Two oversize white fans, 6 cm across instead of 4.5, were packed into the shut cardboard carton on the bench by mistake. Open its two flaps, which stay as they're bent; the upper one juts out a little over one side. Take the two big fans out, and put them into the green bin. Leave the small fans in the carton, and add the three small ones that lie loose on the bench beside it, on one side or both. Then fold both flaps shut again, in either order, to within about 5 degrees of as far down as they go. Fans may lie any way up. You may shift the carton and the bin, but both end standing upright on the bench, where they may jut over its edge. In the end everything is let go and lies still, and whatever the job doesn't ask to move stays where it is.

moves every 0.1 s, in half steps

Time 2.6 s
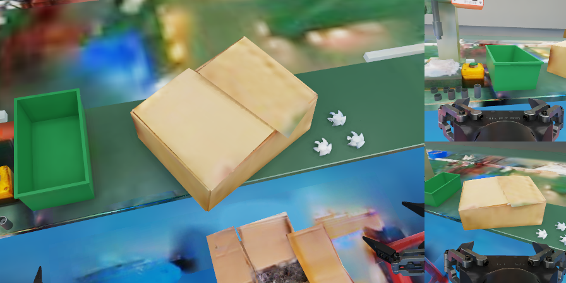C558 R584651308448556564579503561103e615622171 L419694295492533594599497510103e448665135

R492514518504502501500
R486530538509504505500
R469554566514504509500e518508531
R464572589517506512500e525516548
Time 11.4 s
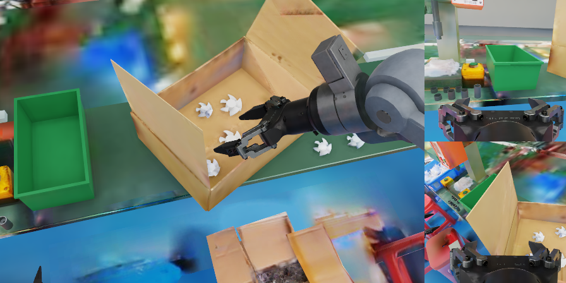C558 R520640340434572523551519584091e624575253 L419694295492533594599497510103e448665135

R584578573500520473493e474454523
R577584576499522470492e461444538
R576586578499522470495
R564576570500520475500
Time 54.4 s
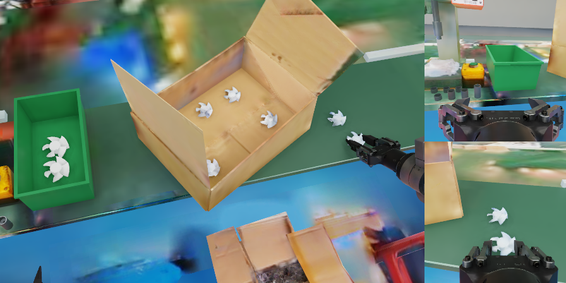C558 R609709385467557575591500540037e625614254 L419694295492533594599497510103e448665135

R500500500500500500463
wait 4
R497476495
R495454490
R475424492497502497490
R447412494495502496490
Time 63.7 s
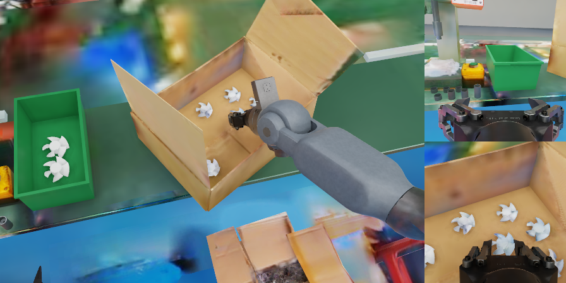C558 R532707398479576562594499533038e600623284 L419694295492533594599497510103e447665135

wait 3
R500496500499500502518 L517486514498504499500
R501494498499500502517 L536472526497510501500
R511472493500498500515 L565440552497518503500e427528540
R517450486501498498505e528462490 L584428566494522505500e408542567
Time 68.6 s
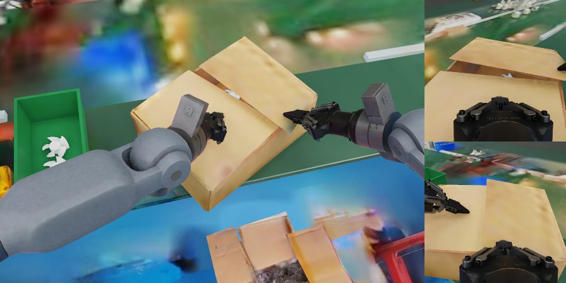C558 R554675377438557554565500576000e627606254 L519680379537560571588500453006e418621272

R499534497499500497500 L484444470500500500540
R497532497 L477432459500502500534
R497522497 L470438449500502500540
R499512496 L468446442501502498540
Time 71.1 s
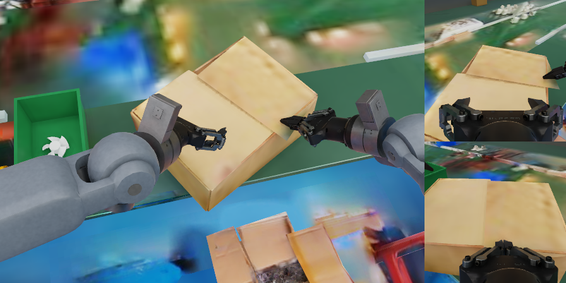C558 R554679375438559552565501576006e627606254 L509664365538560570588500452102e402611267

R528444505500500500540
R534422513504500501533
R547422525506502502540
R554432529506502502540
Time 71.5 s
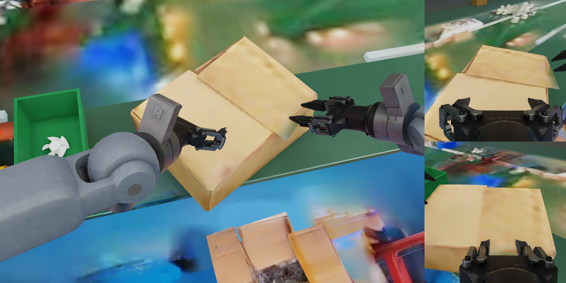C558 R562669376438559551564502577053e628604252 L509664365538560570588500452102e402611267

R546448527504502501540
R535458523504502499540
R516472516504502501528
R505480512504500501515
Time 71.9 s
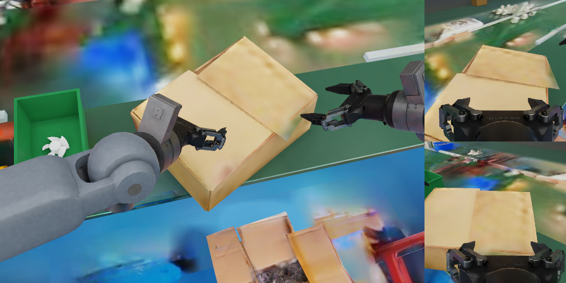C558 R567664379438559552565501576100e628603252 L509664365538560570588500452102e402611267

R500484506504500501505
R498484508
R498484508
R498486506
R498486506
R498486506
R498486506
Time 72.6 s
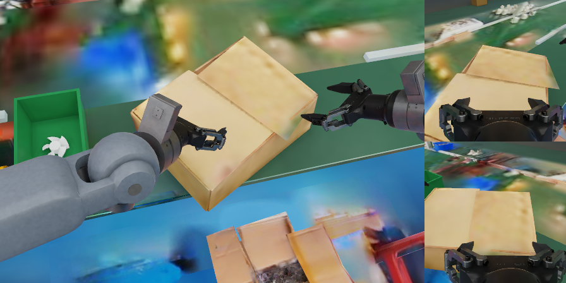C558 R567664379438559552565501576103e628603252 L509664365538560570588500452102e402611267

R498486506
R499488504
R499492504
R499494502
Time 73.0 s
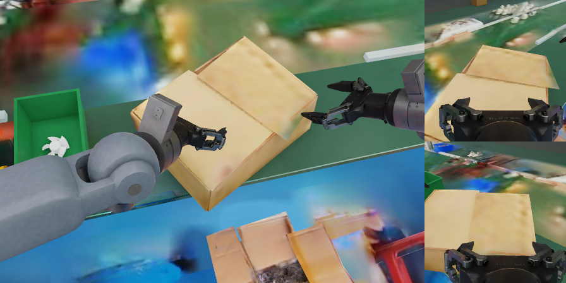C558 R567663379438558552565501576103e628603252 L509664365538560570588500452102e402611267

R499494502
R499494502
R499494502
R499494502
R499498502
hold
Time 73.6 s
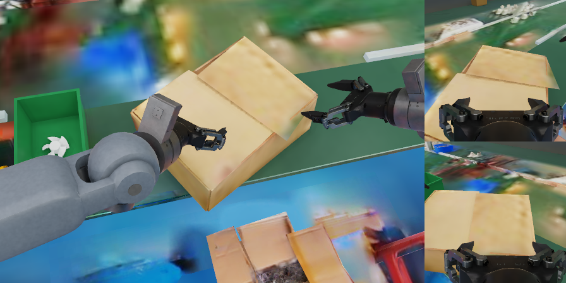C558 R567663379438558553565500576103e628603252 L509664365538560570588500452102e402611267

hold
hold
hold
hold
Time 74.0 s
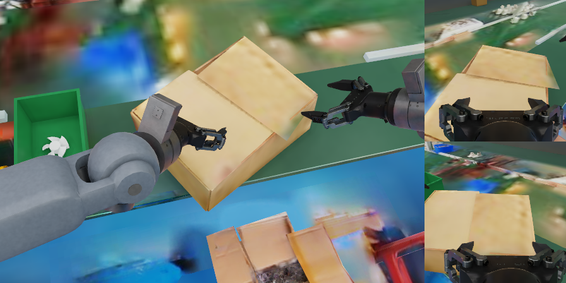C558 R567663379438558553565500576103e628603252 L509664365538560570588500452102e402611267

hold
hold
hold
hold
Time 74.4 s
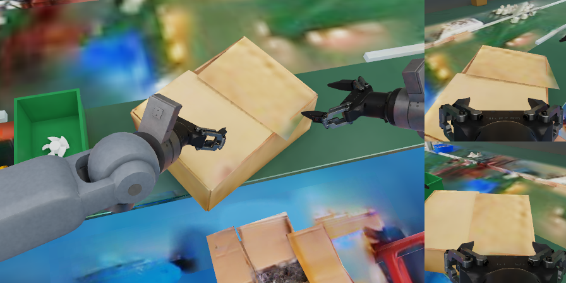C558 R567663380438558553565500576103e628603252 L509664365538560570588500452102e402611267

hold
hold
hold
hold
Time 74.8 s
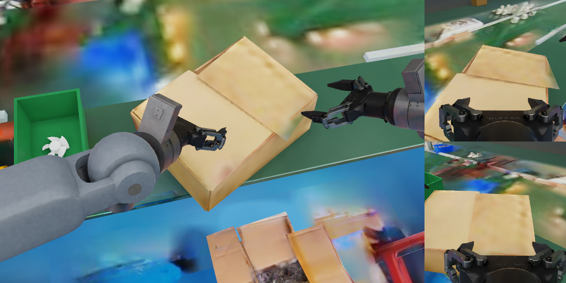C558 R567663380438558553565500576103e628603252 L509664365538560570588500452102e402611267

done
